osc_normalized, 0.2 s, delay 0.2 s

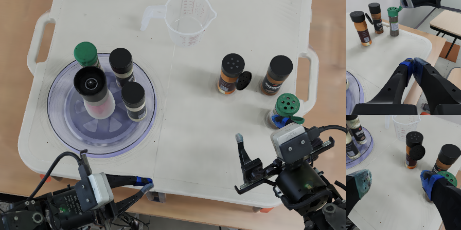R 288 -144 161, 75 54 -38, 59 -81 0, 60. L 174 13 146, 49 -85 -21, -87 -50 1, 0. Camera 58 -42 911, 29 5 -96, 16 -99 0

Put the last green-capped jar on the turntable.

[-0.020, -0.178, 0.072, 0.023, -0.023, -0.145, -0.29, 0.000, 0.000, 0.000, 0.000, 0.000, 0.000, 1.00]
